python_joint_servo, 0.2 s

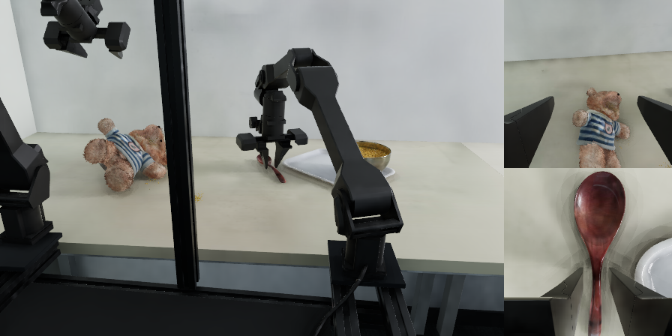R joints 23 148 128 -65 0 -4, 469 -91 18, 7 4 -100, 47 -88 0, 25. L joints 2 71 75 -44 1 1, 358 305 314, 77 2 -64, 1 -100 -1, 86. Camera -567 -215 418, 92 16 -37, 17 -99 0
right.servo_j([0.407, 2.583, 2.229, -1.142, -0.008, -0.074])
right.gripper.move(0.025)
left.servo_j([0.028, 1.239, 1.303, -0.761, 0.009, 0.016])
left.gripper.move(0.086)

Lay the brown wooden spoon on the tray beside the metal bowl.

right.servo_j([0.407, 2.583, 2.229, -1.144, -0.009, -0.074])
right.gripper.move(0.018)
